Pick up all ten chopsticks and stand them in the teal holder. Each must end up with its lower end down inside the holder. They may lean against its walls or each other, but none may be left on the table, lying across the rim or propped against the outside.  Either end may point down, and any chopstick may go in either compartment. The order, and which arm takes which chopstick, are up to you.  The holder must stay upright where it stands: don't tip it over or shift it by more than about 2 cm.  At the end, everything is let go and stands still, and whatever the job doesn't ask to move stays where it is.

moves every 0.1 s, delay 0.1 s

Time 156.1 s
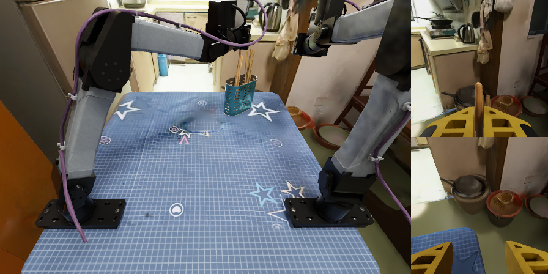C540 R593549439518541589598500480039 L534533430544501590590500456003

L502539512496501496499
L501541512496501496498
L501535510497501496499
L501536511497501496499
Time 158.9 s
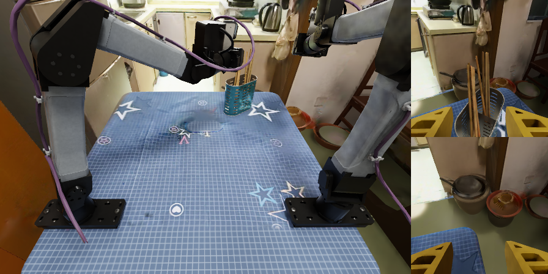C540 R593549439518541589598500480039 L524546413545511589589496456040

L490492488499498499500
L491491488
L491491487
L494491491500499498500
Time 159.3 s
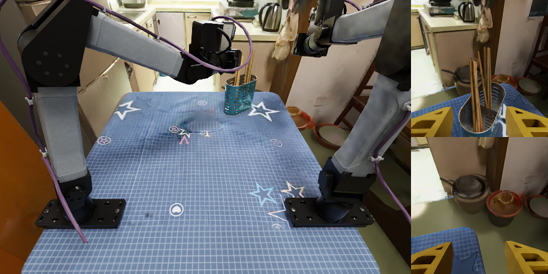C540 R593549439518541589598500480039 L522546410544513589590497456040

L497493496
L499495499500499498500
L500497500500500499500
L500496500
L501496500
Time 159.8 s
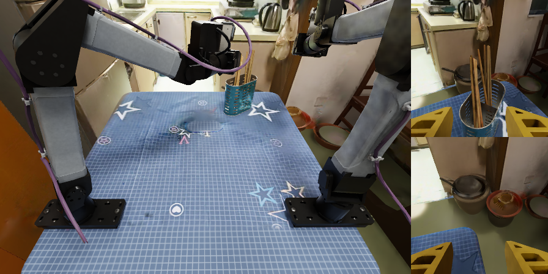C540 R593549439518541589598500480039 L522547409544514589590497456040

L501495500
L501495500
L501495500
L501494500
L501494500
L501494500
L501494500
L501494500
L501494500
L501494500
L501494500
L501494500
L501494500
L500495500
L500495500
L500497500
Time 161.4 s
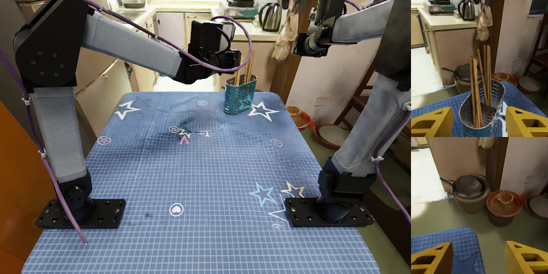C540 R593549439518541589598500480039 L522546410544514589590497456040

L500497500
L500497500
L500497500
L500497500
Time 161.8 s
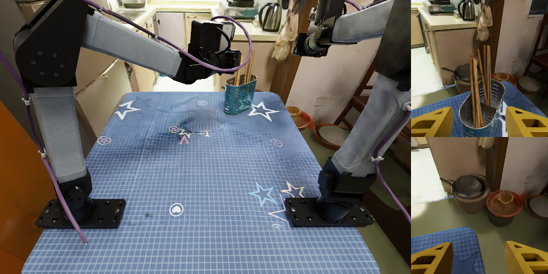C540 R593549439518541589598500480039 L522546410544514589590497456040

L500497500
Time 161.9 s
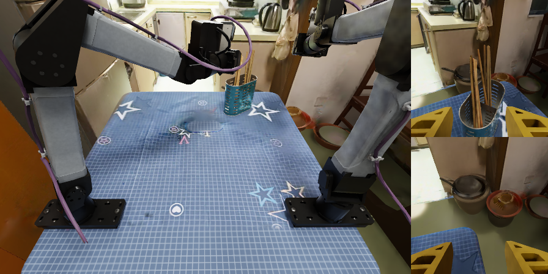C540 R593549439518541589598500480039 L522546410544514589590497456040

done
